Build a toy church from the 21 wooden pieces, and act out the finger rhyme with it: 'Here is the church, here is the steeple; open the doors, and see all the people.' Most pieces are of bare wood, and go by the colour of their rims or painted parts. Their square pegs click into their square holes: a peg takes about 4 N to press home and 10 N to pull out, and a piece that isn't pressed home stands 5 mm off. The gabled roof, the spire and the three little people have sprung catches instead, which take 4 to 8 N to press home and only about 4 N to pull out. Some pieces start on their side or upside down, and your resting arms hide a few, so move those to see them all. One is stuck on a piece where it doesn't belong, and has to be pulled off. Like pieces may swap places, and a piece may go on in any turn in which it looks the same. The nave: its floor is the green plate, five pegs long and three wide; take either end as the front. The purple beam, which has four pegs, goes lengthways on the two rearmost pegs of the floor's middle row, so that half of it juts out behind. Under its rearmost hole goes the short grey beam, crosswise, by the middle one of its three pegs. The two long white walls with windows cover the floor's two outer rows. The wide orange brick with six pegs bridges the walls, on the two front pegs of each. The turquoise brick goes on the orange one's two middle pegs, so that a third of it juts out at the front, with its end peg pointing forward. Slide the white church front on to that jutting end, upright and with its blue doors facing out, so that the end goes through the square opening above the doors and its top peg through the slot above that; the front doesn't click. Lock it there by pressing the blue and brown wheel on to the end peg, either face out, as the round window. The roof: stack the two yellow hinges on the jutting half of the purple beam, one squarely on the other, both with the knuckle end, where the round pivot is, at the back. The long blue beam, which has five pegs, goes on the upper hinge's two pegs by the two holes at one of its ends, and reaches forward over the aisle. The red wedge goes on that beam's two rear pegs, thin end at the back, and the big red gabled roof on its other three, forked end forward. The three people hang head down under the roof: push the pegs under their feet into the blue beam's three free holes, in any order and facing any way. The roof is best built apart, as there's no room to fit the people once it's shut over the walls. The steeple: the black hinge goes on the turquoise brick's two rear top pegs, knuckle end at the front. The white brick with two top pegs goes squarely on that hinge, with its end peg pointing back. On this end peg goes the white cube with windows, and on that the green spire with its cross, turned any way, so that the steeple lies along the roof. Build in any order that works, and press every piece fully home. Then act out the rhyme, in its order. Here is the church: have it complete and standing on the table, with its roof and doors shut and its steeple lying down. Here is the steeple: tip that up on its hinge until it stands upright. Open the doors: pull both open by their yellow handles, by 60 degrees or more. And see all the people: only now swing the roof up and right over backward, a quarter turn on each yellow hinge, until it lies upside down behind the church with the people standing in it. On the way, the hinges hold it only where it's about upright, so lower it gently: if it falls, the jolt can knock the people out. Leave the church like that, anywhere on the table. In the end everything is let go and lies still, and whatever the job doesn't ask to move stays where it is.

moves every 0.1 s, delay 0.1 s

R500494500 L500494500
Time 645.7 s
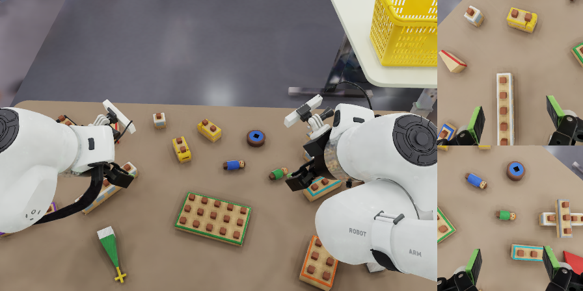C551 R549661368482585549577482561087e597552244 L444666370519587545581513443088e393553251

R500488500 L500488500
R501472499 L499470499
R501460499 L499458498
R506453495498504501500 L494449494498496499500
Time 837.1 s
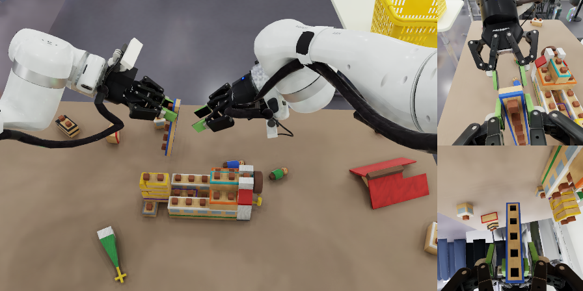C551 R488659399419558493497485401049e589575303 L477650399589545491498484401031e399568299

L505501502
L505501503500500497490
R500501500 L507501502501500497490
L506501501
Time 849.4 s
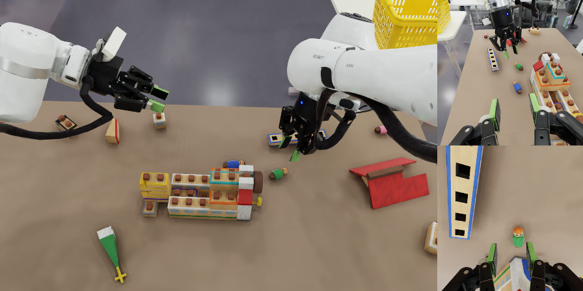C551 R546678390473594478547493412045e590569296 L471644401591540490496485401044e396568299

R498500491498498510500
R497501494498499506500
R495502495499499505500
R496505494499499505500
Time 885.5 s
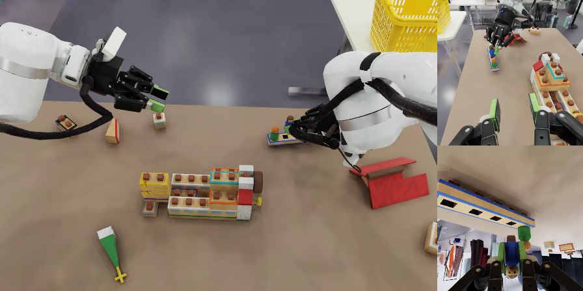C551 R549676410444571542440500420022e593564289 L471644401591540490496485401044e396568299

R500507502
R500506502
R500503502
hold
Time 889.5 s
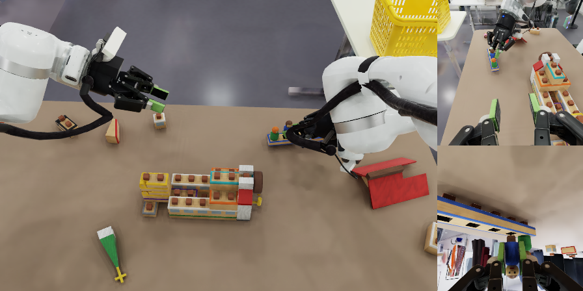C551 R548680410444571543439500421022e593565291 L471644401591540490496485401044e396568299

hold
hold
hold
hold
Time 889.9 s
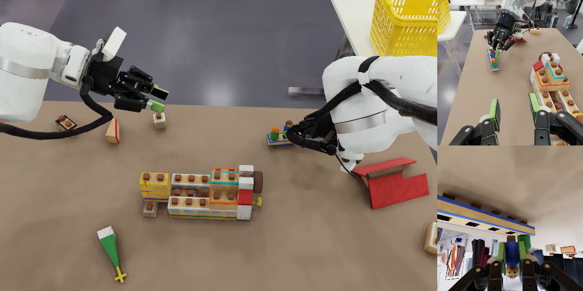C551 R548680410444571543439500421022e593565291 L471644401591540490496485401044e396568299

hold
R500501500
R500502500
R500502500
R500503500
R500504501
R500506501
R500507502
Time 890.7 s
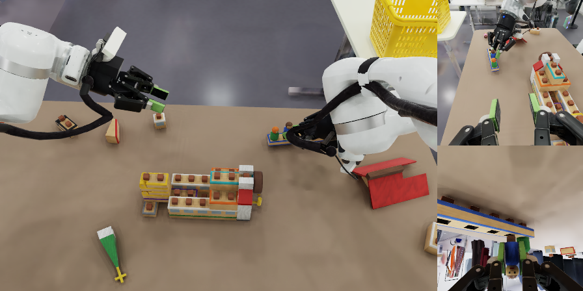C551 R549681409444571543439500421022e593565291 L471644401591540490496485401044e396568299

R500504502
R500504502
R500504501
R500504501
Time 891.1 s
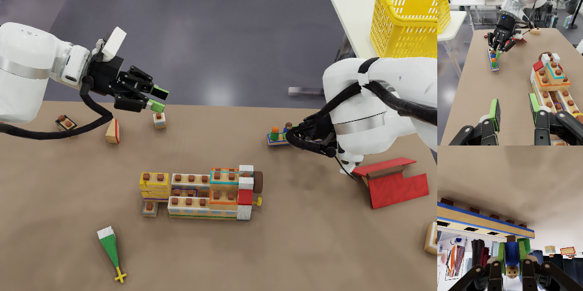C551 R548681409444571543439500421022e593566292 L471644401591540490496485401044e396568299

R500504501
R500504501
R500504501
R500504501
R500504501
R500504501
R500504501
R500504501
R500504501
R500501500
R500498500
R500496500
R500494501
R500495501
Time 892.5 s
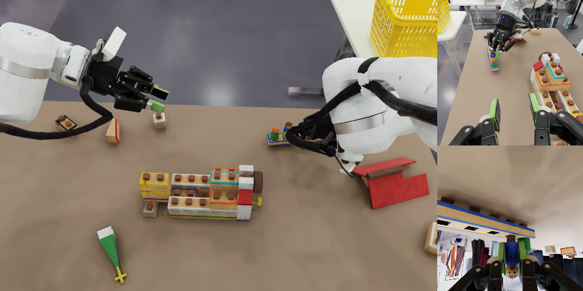C551 R548681410444571543439500421022e593566292 L471644401591540490496485401044e396568299

R500497500
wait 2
R500499500
R499500501
R499501501
R500502501
R500503501
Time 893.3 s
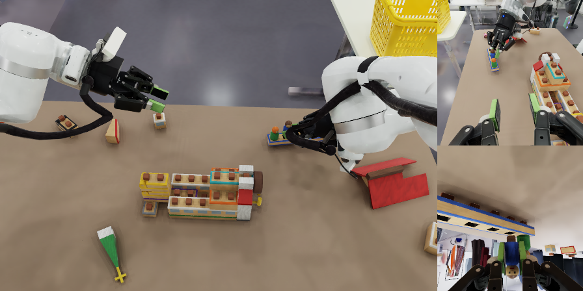C551 R548680410444571543439500421022e592565291 L471644401591540490496485401044e396568299

R500503501
R500504502
R500506502
R499504502
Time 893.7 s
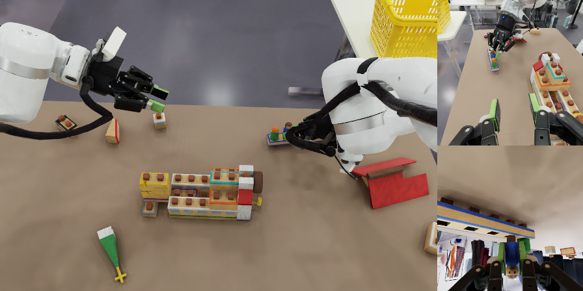C551 R548681410444571543439500421022e592566292 L471644401591540490496485401044e396568299

R500504501
R500504501
R500504501
R500504501
R500504501
R500504500
R500504500
R500504500
R500504500
R500504500
R500504500
R500504500
R500501500
R500497500
R501495499
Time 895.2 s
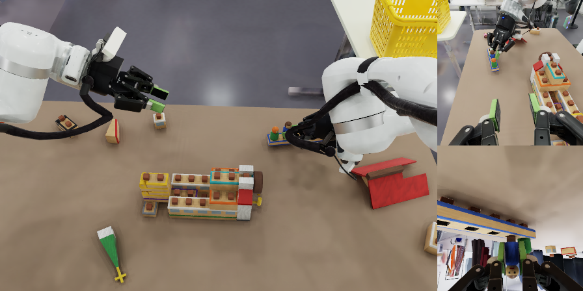C551 R548681410444571543439500421022e592566292 L471644401591540490496485401044e396568299

R501493499
R501495499
R501498499
hold
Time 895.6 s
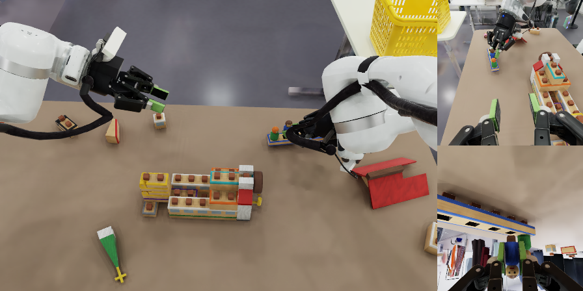C551 R548680410444571543439500421022e592565291 L471644401591540490496485401044e396568299

hold
hold
hold
hold
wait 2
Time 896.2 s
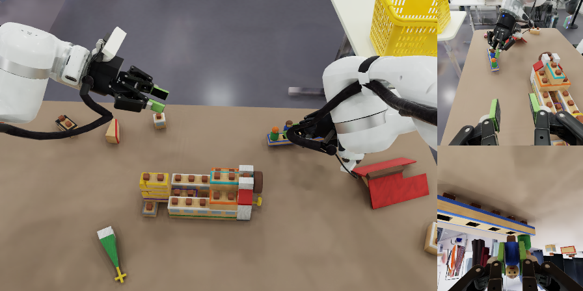C551 R549679410444571543439500421022e593565291 L471644401591540490496485401044e396568299

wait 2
R501501499
hold
R500502499
R500503500
R500504500
R500506500
R500507501
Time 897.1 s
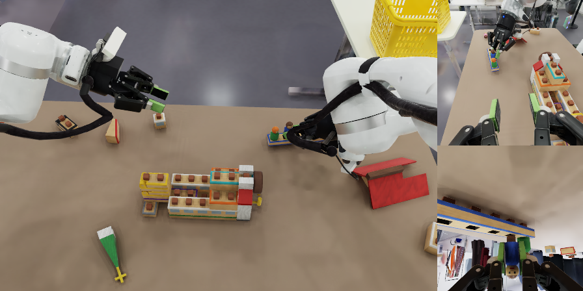C551 R549680409444571543439500421022e593565291 L471644401591540490496485401044e396568299

R499505501
R499504501
R500504501
R500504501
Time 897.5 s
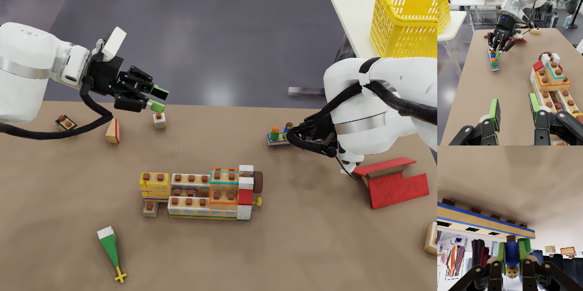C551 R549681410444571543439500421022e593566292 L471644401591540490496485401044e396568299

R500504501
R500504500
R500504500
R500504500
R500504500
R500504500
R500504500
R500504500
R500504500
R500501500
R500497500
R499495500
R499494501
R499495500
hold
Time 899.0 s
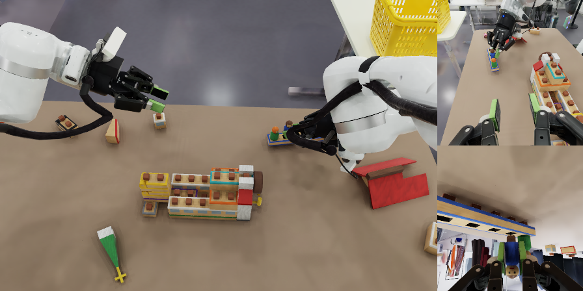C551 R549680410444571543439500421022e593565291 L471644401591540490496485401044e396568299

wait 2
R500500500
R500501501
hold
R500502501
R500503501
R500504501
R500506502
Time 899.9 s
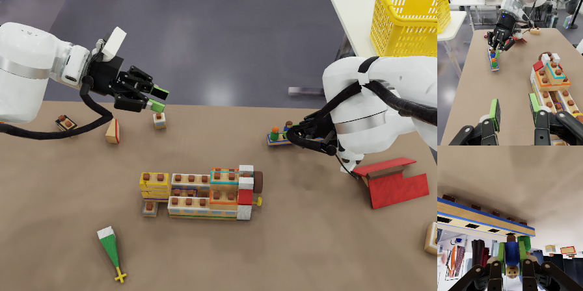C551 R549680410444571543439500421022e593565291 L471644401591540490496485401044e396568299

R500506502
R500504502
R500504501
R500504501
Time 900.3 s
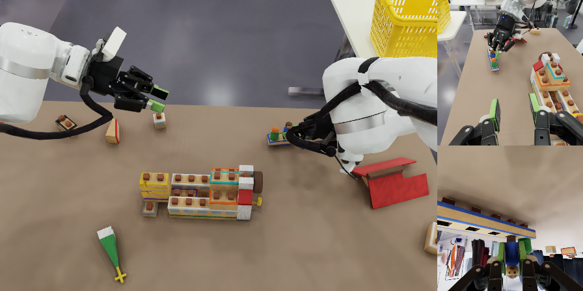C551 R549681410444571543439500421022e593566292 L471644401591540490496485401044e396568299

R500504501
R500504500
R500504500
R500504500
R500504500
R500504500
R500504500
R500504500
R500504500
R500504500
R500501500
R500497500
R500495499
R500493499
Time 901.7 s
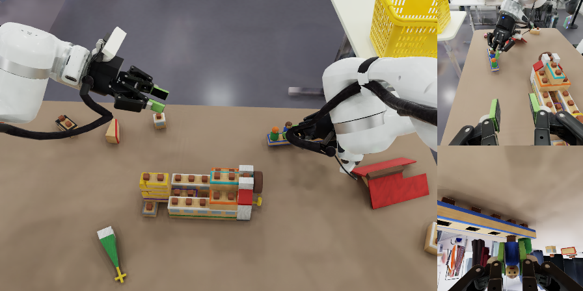C551 R549681410444571543439500421022e593566292 L471644401591540490496485401044e396568299

R500495499
R500498499
hold
hold
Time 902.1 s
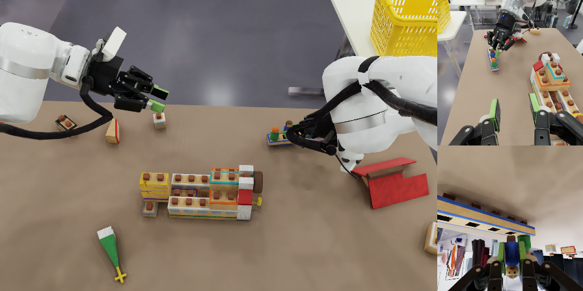C551 R549680410444571543439500421022e593565291 L471644401591540490496485401044e396568299

hold
R499495500
R499491500
R500486500500496499490
R501486499499492498490
R502491499498486497490
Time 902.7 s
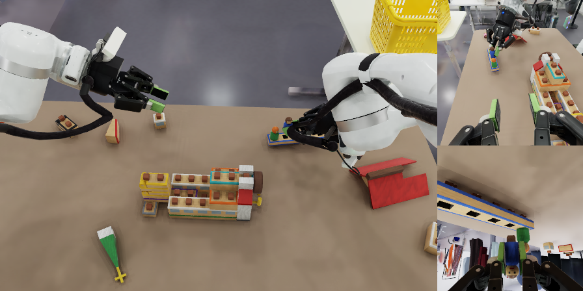C551 R548676410444571541442501418022e593564290 L471644401591540490496485401044e396568299

R501495500498483497490
R501499501497482498490
R501499503498481498490
R501498502499481499490
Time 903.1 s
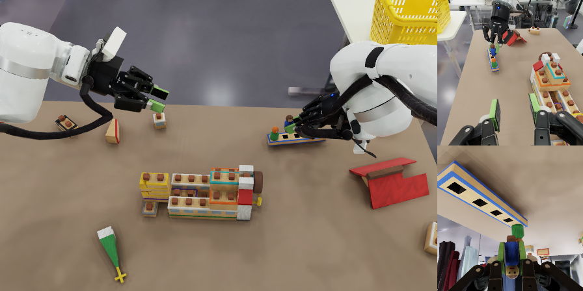C551 R548674409438575525464501407022e595565292 L471644401591540490496485401044e396568299

R501498502499481501490
R501498501499481502490
R501498503499481502490
R501500503500482503490
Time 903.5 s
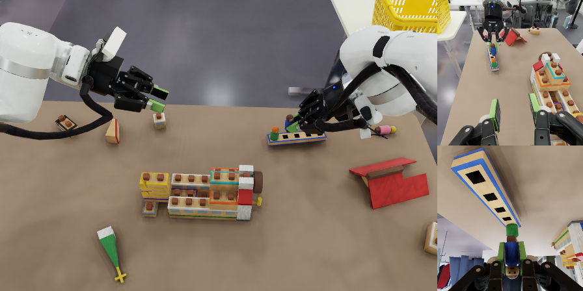C551 R548673409433574506491500400022e597570298 L471644401591540490496485401044e396568299

R500502502500484504490
R501506502500490503490
R500507502500495502490
R499507500500497501490
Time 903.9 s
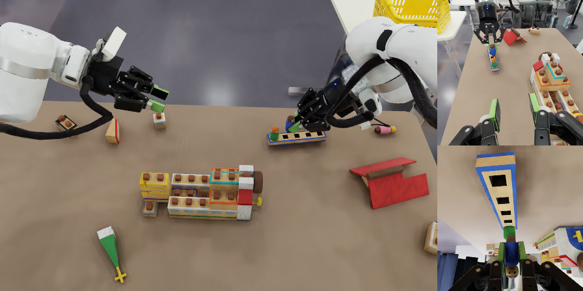C551 R549675410431572493509500400022e599576305 L471644401591540490496485401044e396568299

R499506500
R500506501
R500506501
R500505501
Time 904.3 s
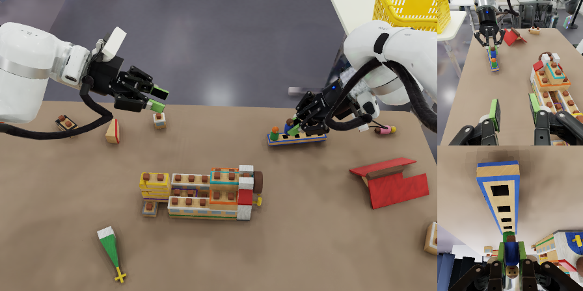C551 R549677410431571491511499401022e600578306 L471644401591540490496485401044e396568299

R500503501
hold
hold
hold
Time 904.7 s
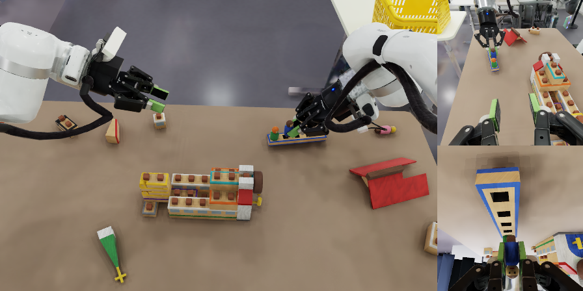C551 R549679410431571491512499401022e600579307 L471644401591540490496485401044e396568299

hold
R499501502500499501490
R499502504
R500503503
R500502501
R500501499
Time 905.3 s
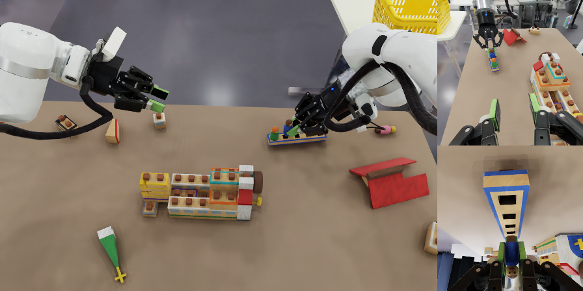C551 R549679411430571491512500401022e600580308 L471644401591540490496485401044e396568299

R500502499
R500503499
R500505500
R500506500
R500507500
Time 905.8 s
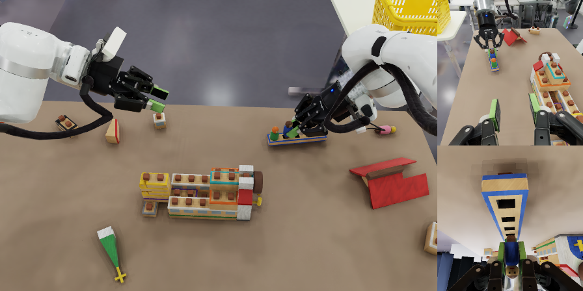C551 R549681411430571491512499401022e600580308 L471644401591540490496485401044e396568299

R500504500
R500504500
R500504500
R500504500
R500504500
R500504500
R500504500
R500504500
R500504500
R500504500
R500504500
R500504500
R500504500
R500500500
R500497500
R500495500
R500493500
R500495500
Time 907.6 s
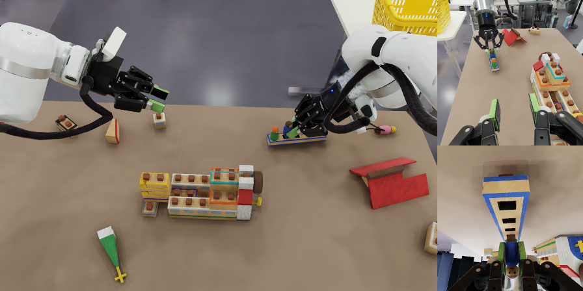C551 R549681411430571491512500401022e600580309 L471644401591540490496485401044e396568299

R500498499
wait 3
R500500499
R500501500
hold
R500503500
R500503500
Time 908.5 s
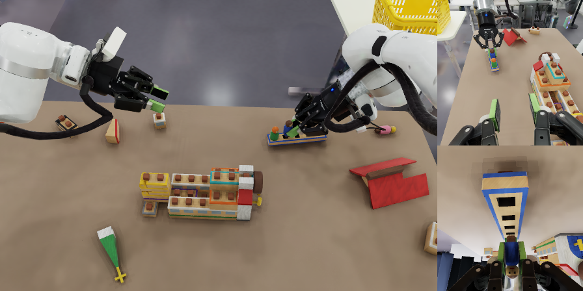C551 R548680411430571491512499401022e600580308 L471644401591540490496485401044e396568299

R500505500
R500506501
R500505501
R500503501
